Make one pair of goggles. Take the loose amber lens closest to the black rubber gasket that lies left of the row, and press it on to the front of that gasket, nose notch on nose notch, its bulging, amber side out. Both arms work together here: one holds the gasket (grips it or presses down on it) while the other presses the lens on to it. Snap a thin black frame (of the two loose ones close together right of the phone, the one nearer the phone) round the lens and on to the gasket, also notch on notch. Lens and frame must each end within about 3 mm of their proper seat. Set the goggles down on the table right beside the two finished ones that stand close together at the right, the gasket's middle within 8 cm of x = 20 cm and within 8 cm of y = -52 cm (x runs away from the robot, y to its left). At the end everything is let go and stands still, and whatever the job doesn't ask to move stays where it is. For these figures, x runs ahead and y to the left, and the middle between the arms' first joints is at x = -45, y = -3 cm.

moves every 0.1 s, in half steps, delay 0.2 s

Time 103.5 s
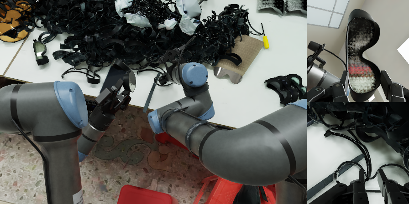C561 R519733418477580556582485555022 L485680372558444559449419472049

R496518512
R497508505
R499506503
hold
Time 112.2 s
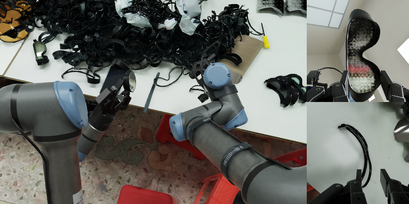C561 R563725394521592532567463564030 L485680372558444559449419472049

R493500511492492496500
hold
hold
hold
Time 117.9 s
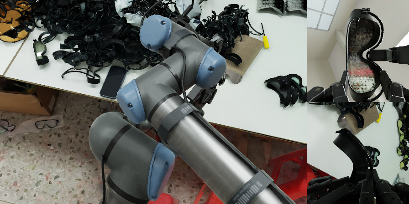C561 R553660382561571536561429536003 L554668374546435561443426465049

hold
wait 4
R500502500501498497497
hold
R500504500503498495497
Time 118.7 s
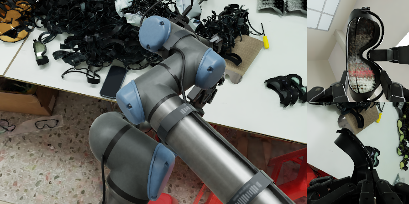C561 R553660382561571537561429536003 L554668374546435561443426465049

R500500500500500500497
hold
R499498498
R499498498
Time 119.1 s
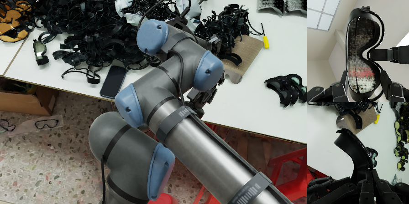C561 R553660382561570538560428536003 L554668374546435561443426465049

R499496498
hold
hold
hold
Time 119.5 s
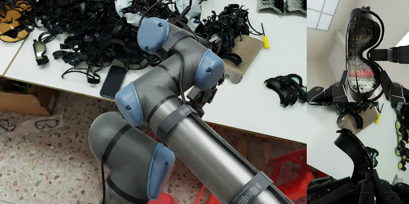C561 R553659382561570537560428536003 L554667374546435561442426464049

hold
R508494504
R513490508
R518484511 L502500499501500497490
R518482511501500497497 L500498500
R514474504504500492497 L499490496504500494490
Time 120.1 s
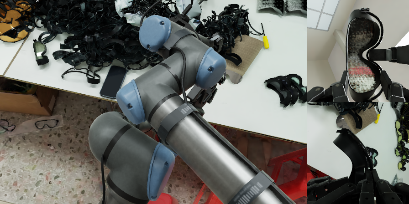C561 R554658383561570537560429536003 L554667374546435560442426465049

R508466497507500489497 L494484494505498490490
R498456488510502486497 L492468490509500484490
R494452483509502484497 L494460487510500480490
R490444478511500482497 L492450484513500477490
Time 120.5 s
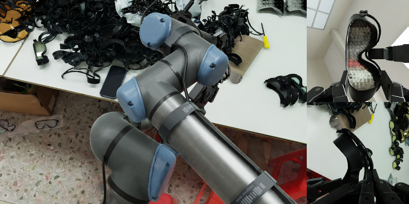C561 R555653383565565539556424534003 L554664372543430558438431462049

R490442476511500482497 L494446481516500473490
R487438475511500482497 L491442480518500471490
R487436475511500482497 L491440480518502471490
R487436475509498482497 L493440479518502471490
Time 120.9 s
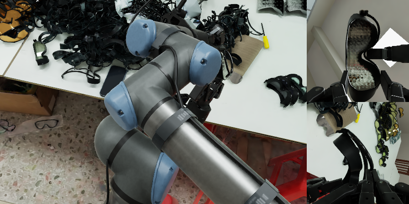C561 R553643379572555543547416528003 L554654369531419550428445456049

R489436474509498482497 L493440479518502471490
R492442475508498485497 L494444481516500472490
R492444477508498487497 L492448482515500474490
R494454481507498489497 L493458485513500477490
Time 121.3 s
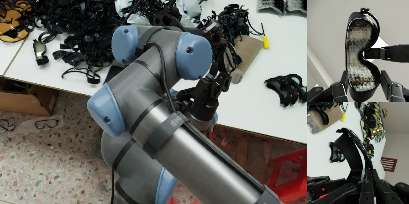C561 R551631374577544547537410524003 L553642365516410540420464452049

R493458485507500489497 L496464489511500482490
R497470491504500492497 L497478492506500487490
R496480495 L497486497503500491490
R499492498
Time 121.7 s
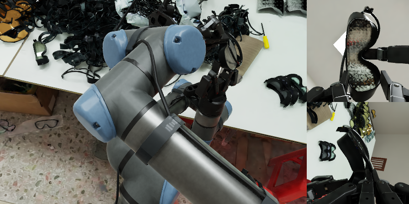C561 R550623371579537548531407520002 L552634362505406532416478450049

R500496500 L499502503
L499506503
L499506503
L499506503
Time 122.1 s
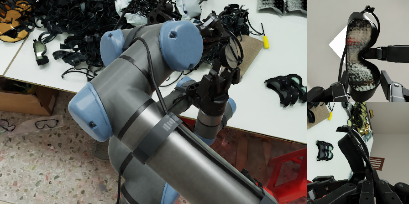C561 R550623370579537549530407521002 L552633362503405532415481450049

L499506503
L499506503
L499506503
hold
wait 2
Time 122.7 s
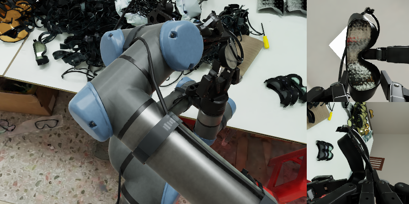C561 R550623370579537549530407521002 L552633362503405532415480450049

hold
R498498501
R499498503
R497498505
R497498505
R497498505
R499498504
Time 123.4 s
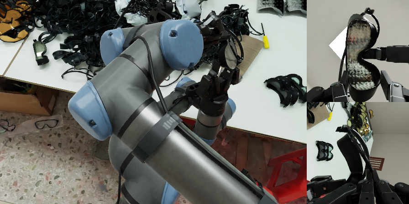C561 R550622371579537549530407520002 L552633362503405532415480450049

R499500504
R497498505
R497498505
R497498505
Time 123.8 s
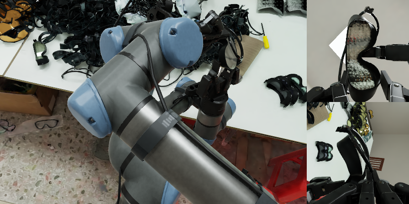C561 R550622372579537549530407520002 L552633362503405532415480450049

hold
hold
hold
hold
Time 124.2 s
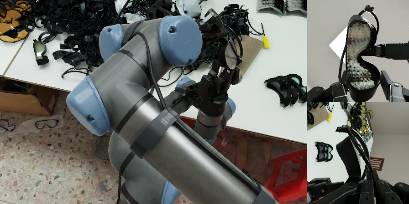C561 R550621372579537548530407521002 L552634362503405532415480450049

R500500500
R502498499
hold
R504496499
R504494499
R504494499
R504494499
R504494499
R505494496
R503496497
hold
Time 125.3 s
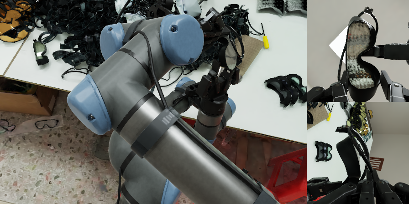C561 R550620372579537548530407521002 L552634362503405532415480450049

hold
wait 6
R498500501499498496497
R497502503496498495497
R495502504496496493497
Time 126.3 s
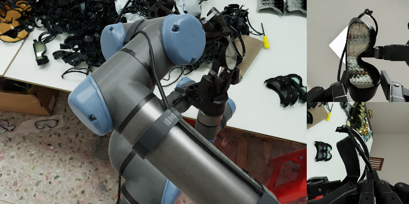C561 R550620372579536549530407521002 L552634362503405532415480450049

R495504504494498494497
R497504503494498496497
R497504503494498496497
R495504504494498496497
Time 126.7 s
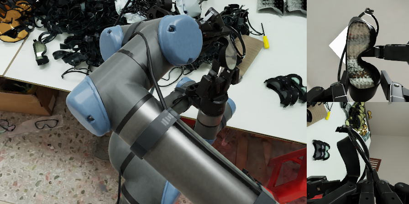C561 R550620372580535549526406524002 L552634362503405532415480450049

R497504503494498494497
R495506504494498494497
R495506504494496494497
R495504504494496496497
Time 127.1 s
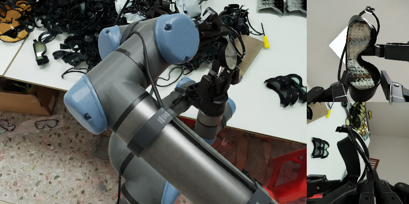C561 R549621373580534549523407528002 L552634362503405532415480450049

R495504504494498496497
R497504503494498496497
R495506504494498494497
R495506504494496494497
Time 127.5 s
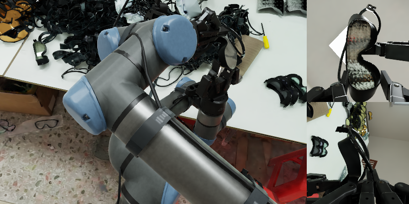C561 R549621373581533549520407531002 L552634362503405532415480450049

R495504504494498494497
R497504503494498494497
R497504503494498494497
R497506503494498496497
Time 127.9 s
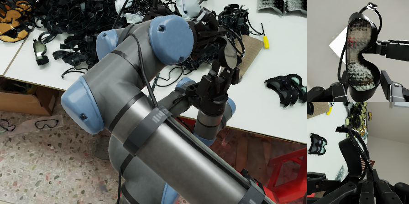C561 R548622373581532549516408535002 L552634362503405532415480450049

R495506504494498494497
R495508504494498494497
R494506502494498496497
R495506504494496496497
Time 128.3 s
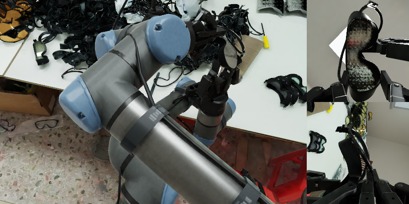C561 R548622374581531549512408538002 L552634362503405532415480450049

R495506504494496494497
R497504503496498495497
hold
hold
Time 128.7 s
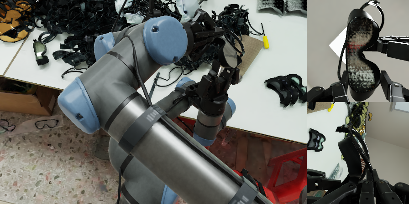C561 R547623374581530550508409542002 L552634362503405532415480450049

hold
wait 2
R499500503497498499497
R497498505
R498498507495498497497
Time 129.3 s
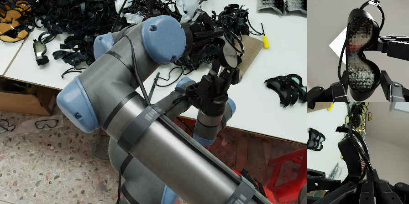C561 R547623374581530550508410542002 L552634362503405532415480450049

R499498504
R499498504
R499498504497498499497
R497498505
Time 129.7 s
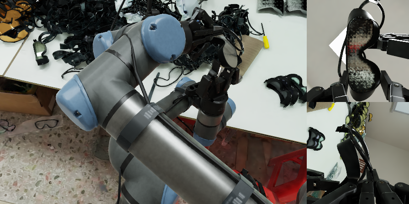C561 R546623375581531550507410544002 L552634362503405532415480450049

R498498507497498497497
R499496504
R500496506497498497497
R499498504
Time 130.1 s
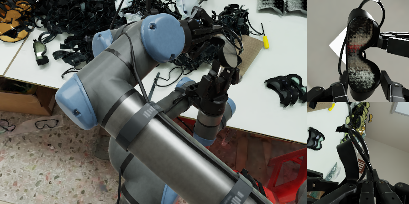C561 R546623376581530550505411545002 L552634362503405532415480450049

R500498506495498497497
R499498504
R499498504
R497498505497498499497
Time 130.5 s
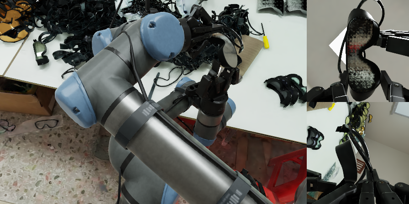C561 R546622377581530550504412548002 L552634362503405532415480450049

R499498504
R499498504
R499498504497500499497
R497498505
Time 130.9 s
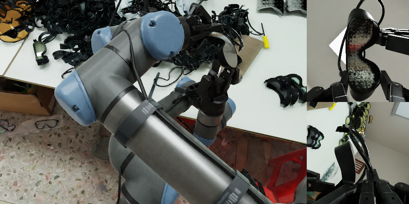C561 R545622378581531550503413549002 L552634362503405532415480450049

R498498507497498497497
R499498504
R500496506497498497497
R499498504
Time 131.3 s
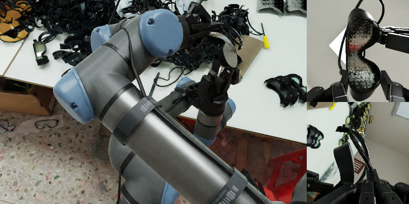C561 R545622379581530551501414550002 L552634362503405532415480450049

R499498504496498499497
R499498504
R499498504496498499497
R501498502
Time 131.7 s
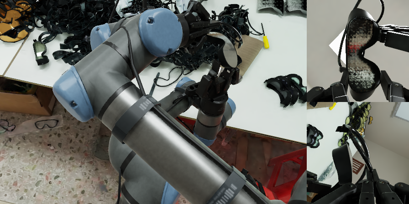C561 R544622380580531551500415552002 L552634362503405532415480450049

hold
hold
hold
hold
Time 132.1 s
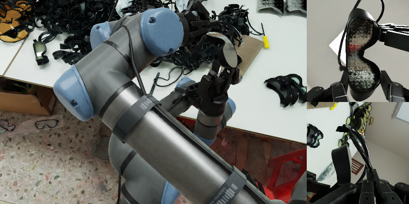C561 R544621380580531551500415553002 L552634362503405532415480450049

R503496501
R503492501
R503490503
R503490503
R503494501
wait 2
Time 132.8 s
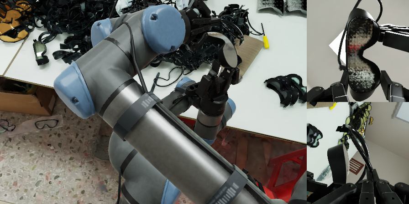C561 R545620380580531551500415553002 L552634362503405532415480450049

hold
R503496497503506501497
R506492494507512502497
R511488488511522503497
R516488484514526504497
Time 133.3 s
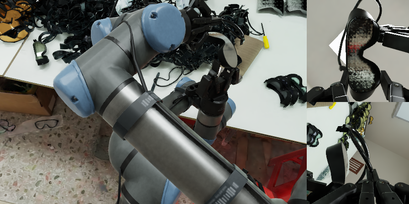C561 R546619380582531548502414552002 L552634362503405532415480450049

R517490482516530505497
R516494480518532504497
R511502477520534502497
R511506475522532501497
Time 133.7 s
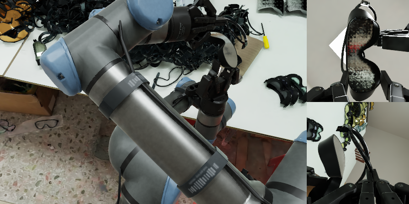C561 R548617377589529536512410542002 L552634362503405532415480450049

R507510477520530502497
R508512478520526502497
R503512484515520501497
R504510486513514500497
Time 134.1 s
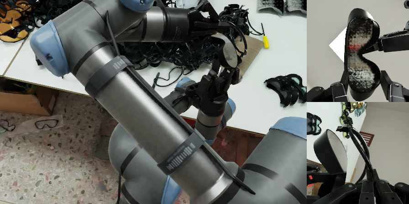C561 R550618372594526522520406527002 L552634362503405532415480450049

R500504494504508501497
hold
hold
hold
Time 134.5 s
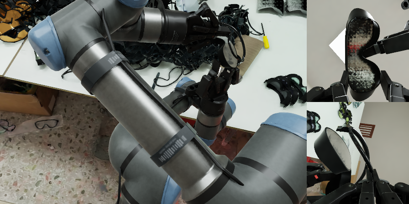C561 R550619371595526517522405521002 L552634362503405532415480450049

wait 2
R498502501499498498497
R498504501
R498506501
hold
R499502498
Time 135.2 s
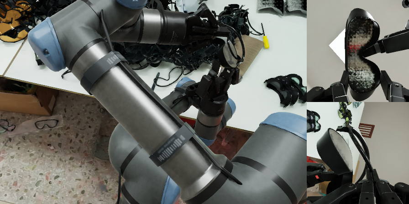C561 R550620371595525518521405522002 L552634362503405532415480450049

hold
R499502498
R499502498
R499504498
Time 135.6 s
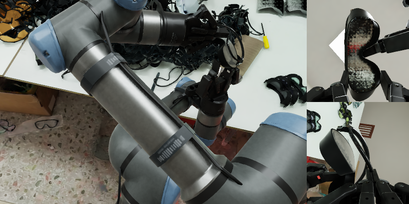C561 R550621371595525518521405521002 L552634362503405532415480450049

R499502496
R499502496
R499502496
R499502498
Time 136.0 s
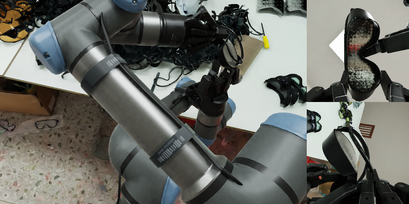C561 R550622371595525518521405521002 L552634362503405532415480450049

R499502498
R497502499
R497502497
R499502496
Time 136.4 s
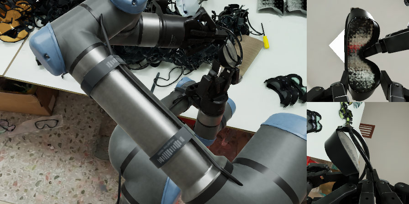C561 R549623371595525518521405521002 L552634362503405532415480450049

R499502498
R499502498
hold
hold
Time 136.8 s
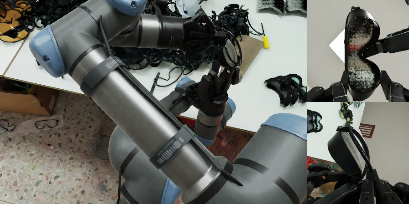C561 R549623370595525518521405521002 L552634362503405532415480450049

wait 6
R500502500
R500504500
R499504498501502502497
R499504498
R499504498
R500506500
